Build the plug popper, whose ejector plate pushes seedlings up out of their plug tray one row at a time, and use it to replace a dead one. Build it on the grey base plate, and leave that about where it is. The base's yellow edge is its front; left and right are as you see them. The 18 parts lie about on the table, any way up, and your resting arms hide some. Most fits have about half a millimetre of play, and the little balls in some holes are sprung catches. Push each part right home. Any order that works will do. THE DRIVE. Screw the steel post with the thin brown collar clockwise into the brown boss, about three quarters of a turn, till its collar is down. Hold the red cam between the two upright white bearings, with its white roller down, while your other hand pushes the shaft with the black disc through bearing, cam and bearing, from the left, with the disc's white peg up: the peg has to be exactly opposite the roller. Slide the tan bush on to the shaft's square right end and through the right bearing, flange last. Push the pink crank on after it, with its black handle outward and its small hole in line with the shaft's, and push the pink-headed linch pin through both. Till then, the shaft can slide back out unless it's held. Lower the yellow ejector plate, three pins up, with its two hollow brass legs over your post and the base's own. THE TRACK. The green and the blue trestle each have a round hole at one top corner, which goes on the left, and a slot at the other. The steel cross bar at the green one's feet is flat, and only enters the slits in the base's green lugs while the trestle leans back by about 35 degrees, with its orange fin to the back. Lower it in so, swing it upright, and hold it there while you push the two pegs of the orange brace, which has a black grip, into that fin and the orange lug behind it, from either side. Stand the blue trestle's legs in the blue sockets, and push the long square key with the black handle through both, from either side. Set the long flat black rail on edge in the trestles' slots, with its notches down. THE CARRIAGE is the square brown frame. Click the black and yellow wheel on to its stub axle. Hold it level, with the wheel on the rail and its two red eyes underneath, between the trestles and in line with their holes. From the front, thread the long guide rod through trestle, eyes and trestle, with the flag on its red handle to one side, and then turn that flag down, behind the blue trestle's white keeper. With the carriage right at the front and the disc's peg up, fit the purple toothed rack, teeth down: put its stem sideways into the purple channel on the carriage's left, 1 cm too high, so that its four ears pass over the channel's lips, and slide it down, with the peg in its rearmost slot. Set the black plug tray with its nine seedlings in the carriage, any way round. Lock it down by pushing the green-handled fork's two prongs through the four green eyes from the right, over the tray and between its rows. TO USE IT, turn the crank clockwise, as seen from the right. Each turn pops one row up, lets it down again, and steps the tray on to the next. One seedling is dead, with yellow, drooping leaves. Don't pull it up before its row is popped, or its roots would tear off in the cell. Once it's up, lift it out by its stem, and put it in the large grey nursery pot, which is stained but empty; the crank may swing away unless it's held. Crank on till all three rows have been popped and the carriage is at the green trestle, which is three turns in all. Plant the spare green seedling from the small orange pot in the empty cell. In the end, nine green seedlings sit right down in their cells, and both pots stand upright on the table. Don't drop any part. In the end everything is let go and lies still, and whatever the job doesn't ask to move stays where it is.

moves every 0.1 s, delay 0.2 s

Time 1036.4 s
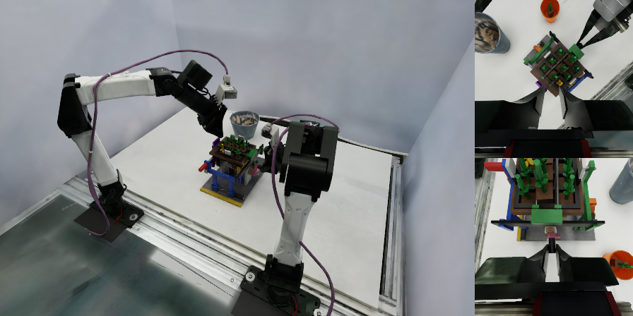C539 R519648414423549542547499588015 L486617427568570521529500404034

R496501494497500501490
R496501494497500501490
R496501494497500501490
R496501494497500501490
R496501493497500501490
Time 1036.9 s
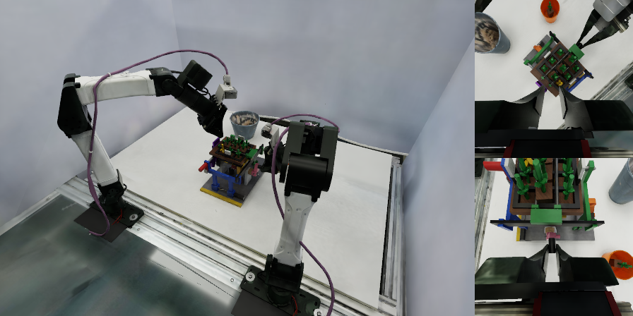C539 R519648415424549542547498588015 L486617427568570521529500404034

R496501493497500501490
R496501493497500501490
R496501493497500501490
R500503500498500501490
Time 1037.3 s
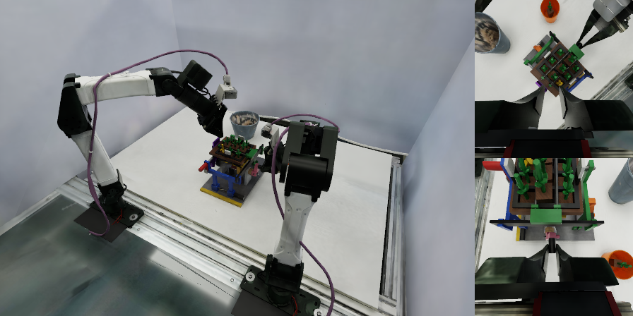C539 R520648415424549542547498588015 L486617427568570521529500404034

R504504507499500501490
R506508512500500500490
R507510515501500500490
R506513513
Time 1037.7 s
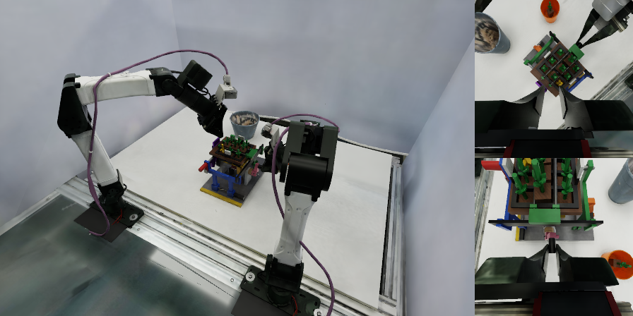C539 R520649416424549542548498588015 L486617427568570521529500404034

R505513511
R504516509
R503518506
R501520503
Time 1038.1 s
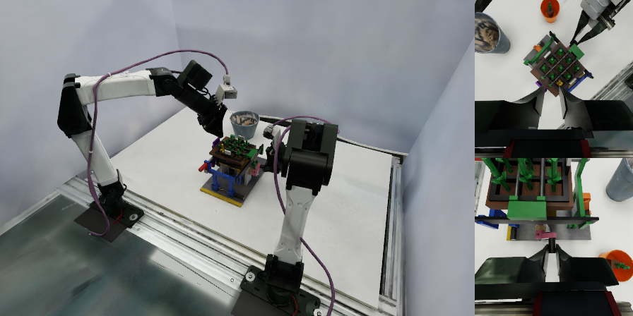C539 R522653419424549543548497588015 L486617427568570521529500404034

R500522500499500501490
R498525499
R497527497
R496526495
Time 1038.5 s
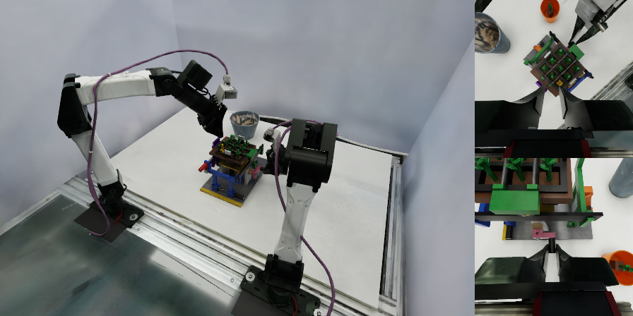C539 R523657420424549542548498588015 L486617427568570521529500404034

R494524493
R495520493
R495517492
R495515491497500499490
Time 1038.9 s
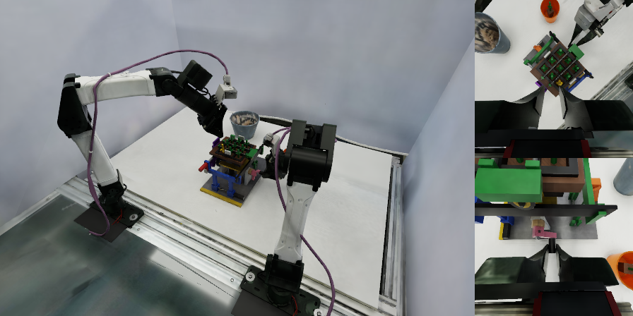C539 R522661419423548542547498588015 L486617427568570521529500404034

R494515489497500499490
R493515487496500499490
R493515486496500499490
R495514488495500499490
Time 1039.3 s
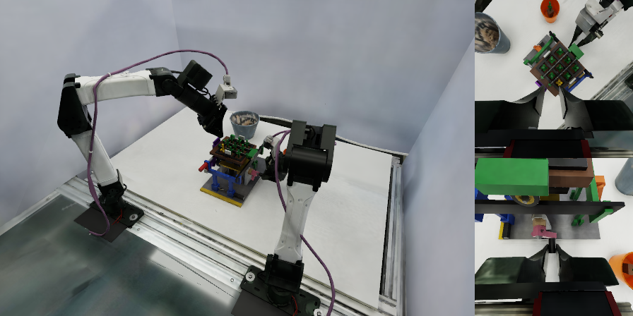C539 R521662419423547543547497588015 L486617427568570521529500404034

R497513491495501499490
R497513491495501499490
R497513491495500499490
R496513491495500499490
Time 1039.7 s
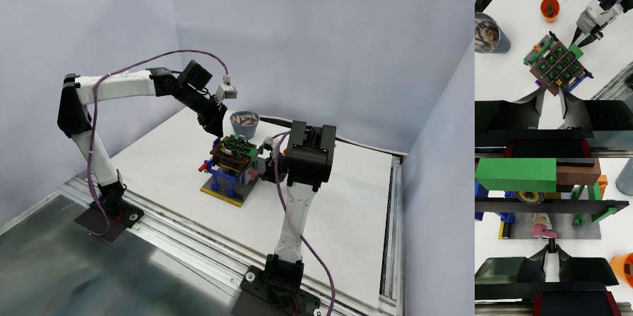C539 R521662418423546543547497588015 L486617427568570521529500404034

R496513491495500499490
R496512491495500499490
R496512491495500499490
R496512491495500499490
R496513491495500499490
R496513491495500499490
R496512491495500499490
R497512491495501499490
R497512491495501499490
R497512491495501499490
R495513486495501499490
R492513481495501499490
R490510477494501499490
R489505476494501499490
R488501473493500499490
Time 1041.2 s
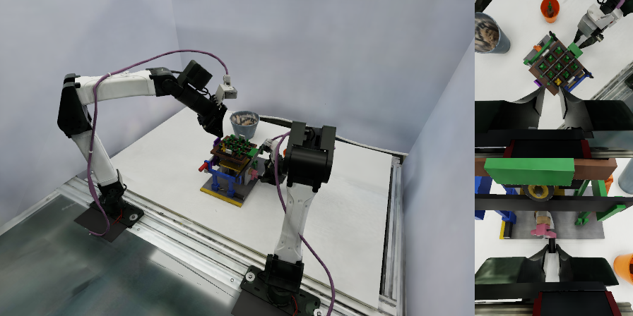C539 R520664416423546543547497588015 L486617427568570521529500404034

R486497471492500500490
R486493469491500502490
R485489468490500503490
R486484472491500504490
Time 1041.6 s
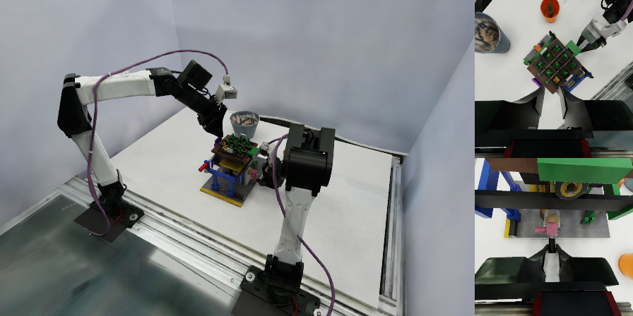C539 R519664413424549544547495588015 L486617427568570521529500404034

R488479475491500504490
R491475482494500504490
R494471489496500503490
R497471495497500503490
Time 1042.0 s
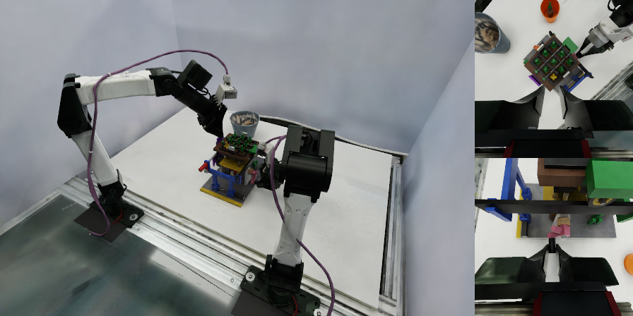C539 R516661408424550541547498588015 L486617427568570521529500404034

R500471498498501502490
R501472501
R502473502
R503474504
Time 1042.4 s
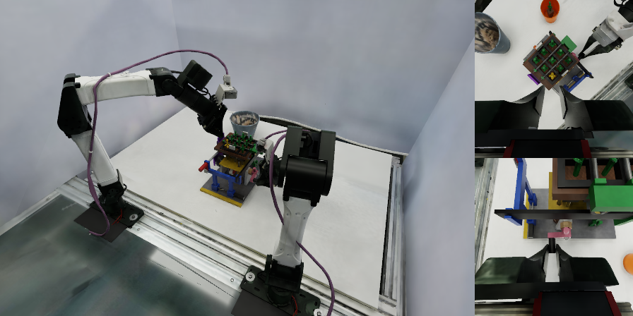C539 R515657406423551540547501589015 L486617427568570521529500404034

R503477505
R504480507501500502490
R505480509
R506480511
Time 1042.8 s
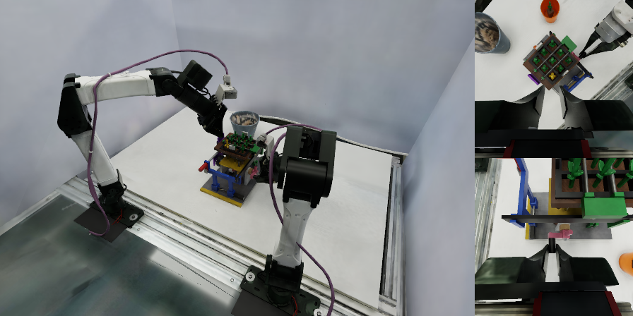C539 R515653407423551539547502588015 L486617427568570521529500404034

R507483512
R507486514503500502490
R508488514503500502490
R507490513504500502490
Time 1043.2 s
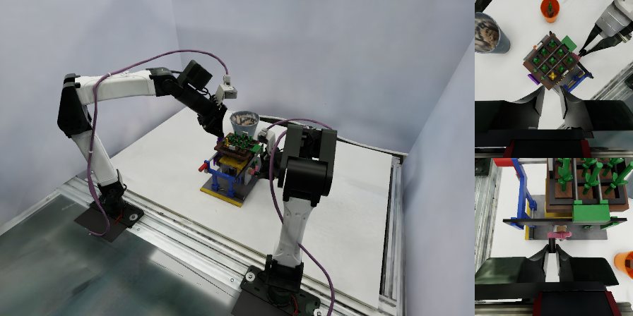C539 R516650408423551539547503588015 L486617427568570521529500404034

R507492514504500501490
R507495514504500501490
R507496513503500501490
R505498509
